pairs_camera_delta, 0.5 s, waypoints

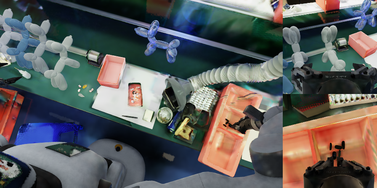R 488 175 910, -8 27 96, 62 -74 26, 9. L -576 -109 771, 52 -38 77, 76 62 -20, 102. Camera 966, 0 -33 -94

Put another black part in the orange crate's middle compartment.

R: position x=+1 y=+2 z=+5 rotation rx=+0.0 ry=+0.1 rz=+0.4 grip=+23 | L: grip=+1
